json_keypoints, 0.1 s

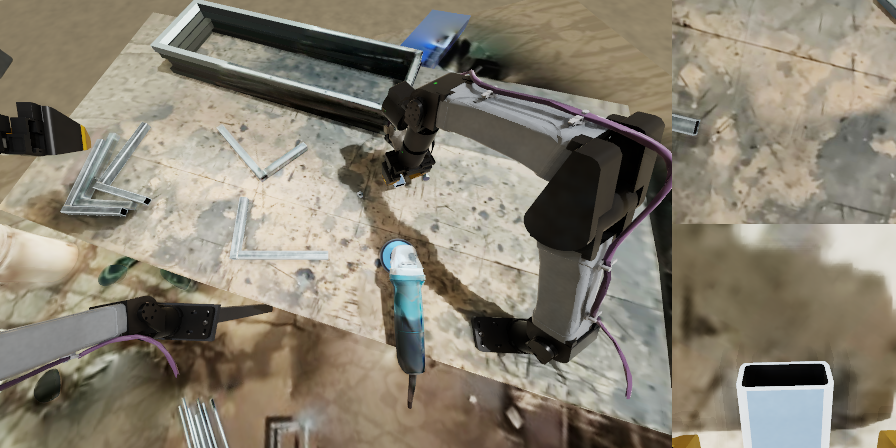R 382 -157 31, -2 -1 -100, 31 -95 1, 51. L 278 444 297, 45 -1 -89, -2 -100 0, 93. Camera 65 -4 549, 33 4 -94, 3 -100 -3
{"right": {"points": [383.8, -155.6, 150.9, 370.7, -123.5, 30.7, 393.0, -190.8, 31.2]}, "left": {"points": [223.4, 445.1, 403.5, 276.8, 387.1, 296.8, 278.7, 500.1, 296.3]}}

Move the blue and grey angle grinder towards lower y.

{"right": {"points": [378.3, -157.2, 232.2, 367.7, -120.3, 112.1, 390.1, -194.6, 112.3]}, "left": {"points": [223.3, 445.0, 403.6, 276.7, 387.1, 296.9, 278.6, 500.1, 296.3]}}
